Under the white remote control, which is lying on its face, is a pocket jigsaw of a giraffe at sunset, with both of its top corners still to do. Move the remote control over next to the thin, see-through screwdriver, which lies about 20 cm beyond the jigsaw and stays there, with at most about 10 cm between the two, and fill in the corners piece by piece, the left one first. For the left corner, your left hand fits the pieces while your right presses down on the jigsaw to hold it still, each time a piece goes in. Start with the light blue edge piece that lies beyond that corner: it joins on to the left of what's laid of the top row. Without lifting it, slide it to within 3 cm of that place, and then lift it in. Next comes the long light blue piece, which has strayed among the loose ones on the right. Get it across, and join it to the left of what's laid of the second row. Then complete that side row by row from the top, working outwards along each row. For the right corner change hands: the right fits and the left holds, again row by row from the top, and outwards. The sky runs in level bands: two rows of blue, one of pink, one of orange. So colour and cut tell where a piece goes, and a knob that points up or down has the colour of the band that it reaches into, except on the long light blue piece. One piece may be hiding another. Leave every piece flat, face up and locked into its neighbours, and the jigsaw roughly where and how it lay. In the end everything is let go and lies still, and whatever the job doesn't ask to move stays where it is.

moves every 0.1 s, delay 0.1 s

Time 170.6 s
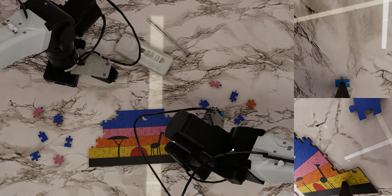C572 R519711296464591519572540443000 L462712338499600501479500402000

R506505497498500497500 L519505479
R506505497498500497500 L524504475497500499500
R506505497498500497500 L528505471496500498500
R506505498498500497500 L530505470495500498500
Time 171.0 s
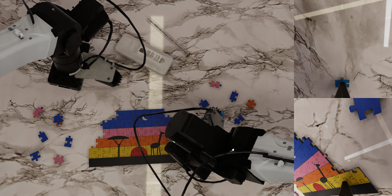C572 R519711296464591519572540443000 L465712335496600504478503403000

R506505497498500497500 L529505470495499497500
R506505497498500497500 L529505471495498497500
R506505497498500497500 L528505471495498497500
R506505497498500497500 L528505471494498497500
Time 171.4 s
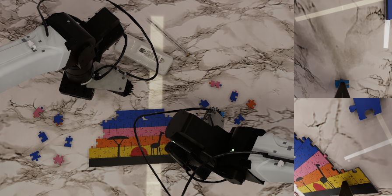C572 R519711296464591519572540443000 L471712331496600505477504403000

R506505498498500497500 L528505471494498497500
R506505498498500497500 L529505471494499497500
R506505497498500497500 L530505470494499497500
R506505497498500497500 L531505470494499497500
